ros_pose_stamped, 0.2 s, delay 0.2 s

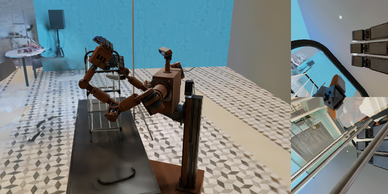R 515 91 581, 84 49 -24, -21 -13 -97, 71, tips -132 -44 138, -172 -125 133, -150 -156 130, -124 -180 118. L 484 216 773, 75 -67 -3, 14 12 98, 51, tips -134 58 130, -145 117 128, -119 143 129, -95 168 116. Base. Head 40 25. Camera -454 1934 1111, 31 -89 -34, -95 -32 0
right_pose: {position: {x: 0.5146, y: 0.0910, z: 0.5810}, orientation: {x: -0.684, y: 0.390, z: -0.307, w: 0.534}}
right_gripper: {position: 0.0709}
right_thumb: {thumb_x: -0.1323, thumb_y: -0.0444, thumb_z: 0.1382}
right_index: {index_x: -0.1722, index_y: -0.1255, index_z: 0.1327}
right_middle: {middle_x: -0.1504, middle_y: -0.1558, middle_z: 0.1300}
right_ring: {ring_x: -0.1243, ring_y: -0.1801, ring_z: 0.1175}
left_pose: {position: {x: 0.4836, y: 0.2164, z: 0.7725}, orientation: {x: 0.623, y: 0.353, z: 0.225, w: 0.661}}
left_gripper: {position: 0.0509}
left_thumb: {thumb_x: -0.1338, thumb_y: 0.0583, thumb_z: 0.1297}
left_index: {index_x: -0.1449, index_y: 0.1169, index_z: 0.1282}
left_middle: {middle_x: -0.1191, middle_y: 0.1426, middle_z: 0.1286}
left_ring: {ring_x: -0.0951, ring_y: 0.1677, ring_z: 0.1164}
base: {forward: 0.0000, left: 0.0000, turn_left: 0.000}
head: {pan: 0.698, tilt: 0.436}

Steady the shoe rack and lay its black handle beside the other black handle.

right_pose: {position: {x: 0.5128, y: 0.0907, z: 0.5762}, orientation: {x: -0.682, y: 0.388, z: -0.308, w: 0.538}}
right_gripper: {position: 0.0705}
right_thumb: {thumb_x: -0.1319, thumb_y: -0.0436, thumb_z: 0.1389}
right_index: {index_x: -0.1727, index_y: -0.1259, index_z: 0.1325}
right_middle: {middle_x: -0.1499, middle_y: -0.1554, middle_z: 0.1302}
right_ring: {ring_x: -0.1246, ring_y: -0.1804, ring_z: 0.1174}
left_pose: {position: {x: 0.4889, y: 0.2024, z: 0.7743}, orientation: {x: 0.626, y: 0.349, z: 0.225, w: 0.661}}
left_gripper: {position: 0.0496}
left_thumb: {thumb_x: -0.1338, thumb_y: 0.0581, thumb_z: 0.1299}
left_index: {index_x: -0.1445, index_y: 0.1165, index_z: 0.1283}
left_middle: {middle_x: -0.1191, middle_y: 0.1427, middle_z: 0.1286}
left_ring: {ring_x: -0.0944, ring_y: 0.1669, ring_z: 0.1164}
base: {forward: -0.0002, left: 0.0000, turn_left: 0.000}
head: {pan: 0.696, tilt: 0.438}
